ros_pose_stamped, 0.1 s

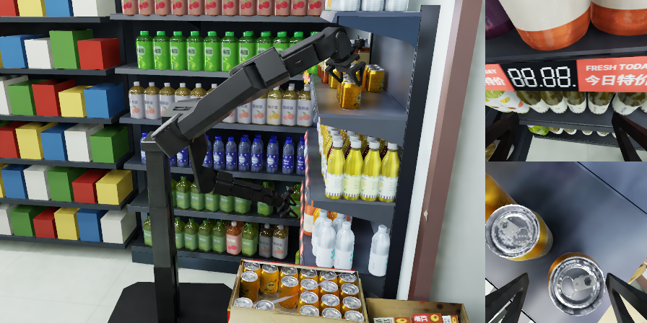R 727 -215 94, 43 27 -86, 55 -83 1, 84. L 616 278 -643, 86 9 -51, 0 -98 -18, 99. Base. Camera 405 -1657 324, -3 94 -34, 100 3 0
right_pose: {position: {x: 0.7270, y: -0.2153, z: 0.0939}, orientation: {x: -0.923, y: -0.279, z: -0.255, w: 0.069}}
right_gripper: {position: 0.0839}
left_pose: {position: {x: 0.6157, y: 0.2780, z: -0.6433}, orientation: {x: -0.867, y: 0.042, z: -0.490, w: 0.079}}
left_gripper: {position: 0.0994}
base: {forward: 0.0000, left: 0.0000, turn_left: 0.000}

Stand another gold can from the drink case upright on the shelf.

right_pose: {position: {x: 0.7287, y: -0.2148, z: 0.0882}, orientation: {x: -0.924, y: -0.279, z: -0.250, w: 0.072}}
right_gripper: {position: 0.0844}
left_pose: {position: {x: 0.6157, y: 0.2764, z: -0.6437}, orientation: {x: -0.867, y: 0.042, z: -0.490, w: 0.078}}
left_gripper: {position: 0.0992}
